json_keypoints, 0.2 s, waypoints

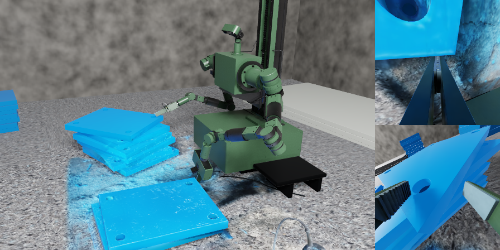R 397 -394 245, 93 1 -37, -11 -94 -31, 86. L 361 309 94, 5 -33 -94, 2 -94 33, 0. Camera 938 1742 965, -32 -88 -34, -94 34 0
{"right": {"points": [285.8, -395.5, 288.8, 403.3, -344.3, 261.1, 391.4, -444.4, 228.3]}, "left": {"points": [355.4, 348.6, 207.2, 361.2, 300.0, 97.3, 360.8, 318.8, 90.7]}}

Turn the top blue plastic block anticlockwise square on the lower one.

{"right": {"points": [285.9, -395.7, 288.9, 403.5, -344.5, 261.3, 391.6, -444.5, 228.5]}, "left": {"points": [362.0, 346.0, 211.6, 369.9, 296.2, 102.3, 369.4, 315.2, 95.4]}}
